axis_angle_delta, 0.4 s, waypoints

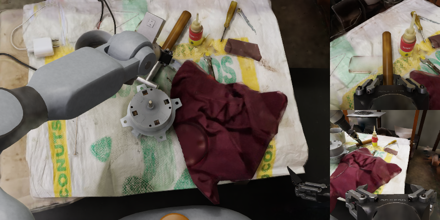R 304 -314 113, 78 25 -57, 30 -95 0, 102. L 650 -32 19, 41 -29 -87, -58 -81 0, 25. Camera 102 32 1175, 32 -4 -95, -12 -99 0

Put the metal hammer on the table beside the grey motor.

left position: 0.7 -0.5 1.2; rotation: -0.49 -0.50 0.71 0.4; gripper: 0.0
